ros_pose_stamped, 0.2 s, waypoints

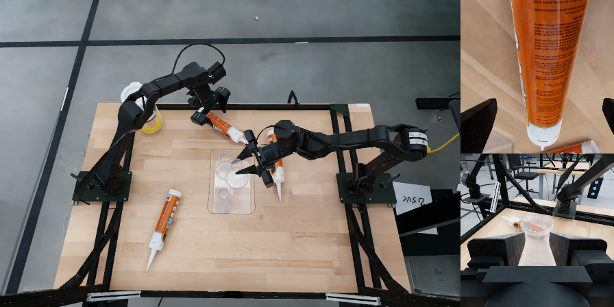R 3 -9 231, -31 91 -26, 95 32 -1, 32. L 276 66 69, -24 -32 -92, 80 -60 0, 79. Camera -290 1 1029, 39 1 -92, 0 -100 -1
right_pose: {position: {x: 0.0029, y: -0.0086, z: 0.2312}, orientation: {x: -0.462, y: -0.644, z: -0.353, w: 0.498}}
right_gripper: {position: 0.0318}
left_pose: {position: {x: 0.2761, y: 0.0661, z: 0.0688}, orientation: {x: 0.875, y: 0.439, z: -0.184, w: 0.092}}
left_gripper: {position: 0.0789}

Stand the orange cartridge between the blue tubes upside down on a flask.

right_pose: {position: {x: 0.0034, y: -0.0134, z: 0.1753}, orientation: {x: -0.462, y: -0.644, z: -0.353, w: 0.497}}
right_gripper: {position: 0.0000}
left_pose: {position: {x: 0.2675, y: 0.0557, z: 0.0280}, orientation: {x: 0.873, y: 0.440, z: -0.189, w: 0.092}}
left_gripper: {position: 0.0793}
